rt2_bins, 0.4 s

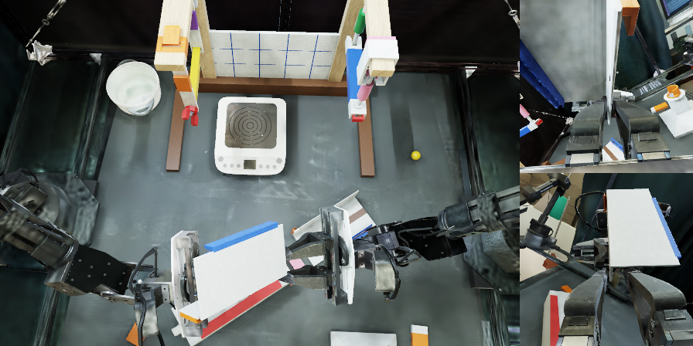R -99 0 223, -30 91 28, 86 13 50, 20. L -121 35 242, 0 -97 24, -87 -12 -48, 3. Camera -183 23 836, 36 2 -93, 5 -100 0

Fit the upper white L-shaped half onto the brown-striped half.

0 128 128 128 128 128 128 176 128 128 128 128 128 128 255
